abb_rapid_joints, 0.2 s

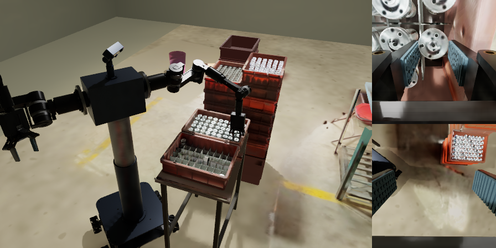R joints 53 -1 -108 102 122 -19, 354 -490 478, 32 2 -95, 61 -77 19, 84. L joints 15 -21 -92 86 -73 71, 332 718 94, 4 3 -100, 79 61 5, 36. Torso joints 351. Base. Head 45 42. Camera 1497 -356 1279, -72 41 -56, 50 87 0
T_ROB_R: MoveAbsJ [53.0,-0.9,-107.8,102.5,122.4,-19.1], vmax, fine, tool0;
T_ROB_R: g_MoveTo 84.4;
T_ROB_L: MoveAbsJ [15.4,-20.5,-91.9,85.8,-72.9,71.3], vmax, fine, tool0;
T_ROB_L: g_MoveTo 35.6;
Set_torso [351.0];
Set_base [0.0,0.0,0.0];
Set_head [45.0,42.0];

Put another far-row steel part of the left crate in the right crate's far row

T_ROB_L: MoveAbsJ [16.3,-20.7,-91.6,85.4,-72.1,71.7], vmax, fine, tool0;
T_ROB_L: g_MoveTo 34.2;
